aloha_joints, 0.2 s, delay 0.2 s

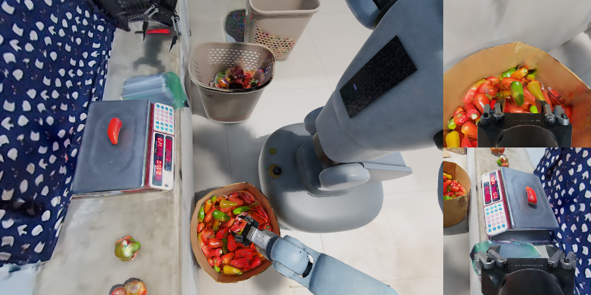R joints -119 -18 78 77 47 11 -51, 582 -378 235, 45 54 -71, 89 -22 40, 87. L joints 64 -32 5 -106 -44 32 2, 356 209 -122, 40 -36 -84, -59 -80 6, 58. Camera 418 247 750, -4 -39 -92, -100 9 0
[1.121, -0.562, 0.091, -1.844, -0.767, 0.567, 0.028, 0.56, -2.072, -0.321, 1.355, 1.338, 0.819, 0.188, -0.891, 0.84]

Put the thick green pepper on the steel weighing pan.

[1.010, -0.729, 0.220, -1.613, -0.755, 0.523, 0.018, 0.56, -2.072, -0.321, 1.355, 1.338, 0.819, 0.188, -0.891, 0.85]
